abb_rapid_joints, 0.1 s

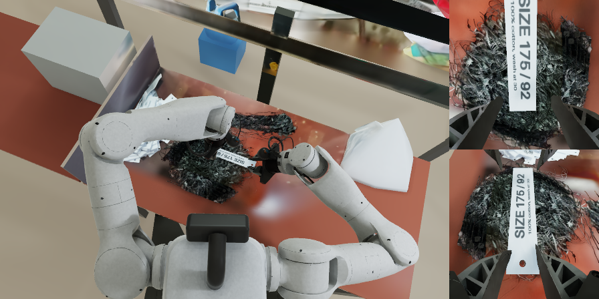R joints -69 -23 55 -120 33 42 42, 363 -108 123, 22 61 -76, 94 -34 0, 32. L joints 154 77 -140 -91 -53 34 -52, 405 15 142, 0 0 -100, -94 34 0, 60. Camera -26 -8 1203, 38 -1 -93, 2 -100 2
T_ROB_R: MoveAbsJ [-68.9,-23.1,54.8,-120.0,33.2,41.7,42.4], vmax, fine, tool0;
T_ROB_R: g_MoveTo 32.5;
T_ROB_L: MoveAbsJ [153.8,76.9,-140.1,-91.1,-53.0,34.4,-52.1], vmax, fine, tool0;
T_ROB_L: g_MoveTo 60.2;

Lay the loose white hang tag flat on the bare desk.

T_ROB_R: g_MoveTo 27.4;
T_ROB_L: MoveAbsJ [148.0,72.8,-133.0,-92.7,-52.9,30.3,-53.3], vmax, fine, tool0;
T_ROB_L: g_MoveTo 60.5;
